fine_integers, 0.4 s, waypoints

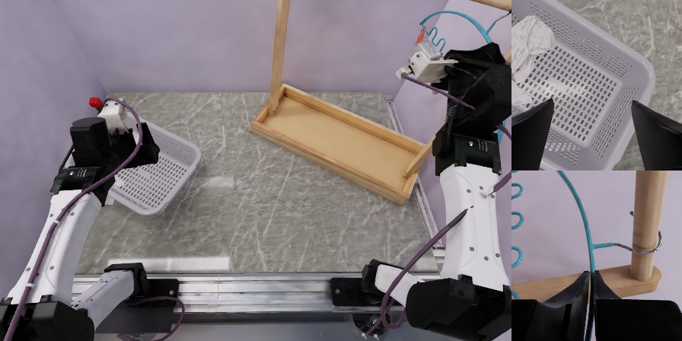R 366 -446 496, 94 -30 16, -16 0 99, 6. L 322 302 221, 85 -6 -53, 2 -99 14, 84. Camera -123 11 850, 52 -2 -86, -1 -100 2
36561,-44587,49620,12316,8619,10734,617,32191,30163,22073,26536,1262,14608,8380

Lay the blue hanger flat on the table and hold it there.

35466,-44575,51428,12044,8418,10855,0,32195,30164,22085,26533,1261,14613,8380
